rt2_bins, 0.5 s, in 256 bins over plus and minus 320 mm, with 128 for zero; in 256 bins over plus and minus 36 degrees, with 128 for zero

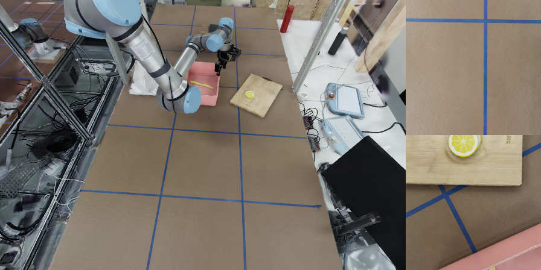R 473 -29 146, 0 0 -100, -46 -89 0, 79. L 388 827 238, 2 -3 -100, 0 -100 3, 87. Camera 415 -1124 1006, -3 57 -82, 100 6 1

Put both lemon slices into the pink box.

0 174 113 101 128 128 128 25 128 128 128 128 128 128 1
